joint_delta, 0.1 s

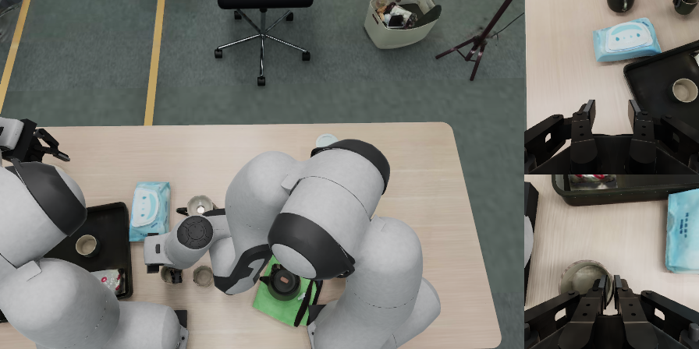R joints 27 21 28 -148 -50 183 -37, 179 201 59, 0 33 -94, 100 7 2, 8. L joints -3 8 42 -124 -26 108 109, 410 472 208, -4 -47 -88, -98 18 -6, 38. Camera -29 -23 1151, 39 -3 -92, -4 -100 1

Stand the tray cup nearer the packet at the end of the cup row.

R592492407490483536533492 L500500500500500500500501
